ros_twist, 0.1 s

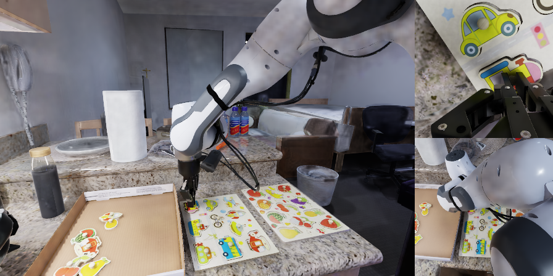R 594 195 23, -2 -2 -100, -76 65 0, 12. Camera 10 421 413, 87 -43 -25, -44 -90 0

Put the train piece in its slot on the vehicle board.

twist: {linear: {x: -0.013, y: 0.006, z: -0.021}, angular: {x: 0.01, y: 0.06, z: 0.06}}
gripper: {position: 0.000}
